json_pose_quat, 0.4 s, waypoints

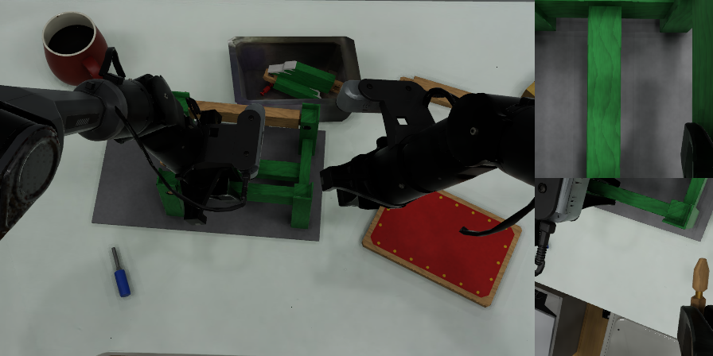R 279 -59 231, 11 43 -89, 22 -89 -41, 6. L 339 77 91, -4 -42 -90, -100 9 1, 14. Camera -23 23 955, 40 1 -92, 2 -100 0
{"right": {"position": [0.279, -0.059, 0.231], "rotation": [0.217, -0.969, -0.094, -0.077], "gripper": 0.006}, "left": {"position": [0.339, 0.077, 0.091], "rotation": [0.164, 0.661, -0.718, 0.145], "gripper": 0.014}}

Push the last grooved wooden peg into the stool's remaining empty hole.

{"right": {"position": [0.379, -0.024, 0.132], "rotation": [0.327, -0.941, 0.048, -0.068], "gripper": 0.000}, "left": {"position": [0.340, 0.077, 0.089], "rotation": [0.163, 0.661, -0.718, 0.144], "gripper": 0.000}}
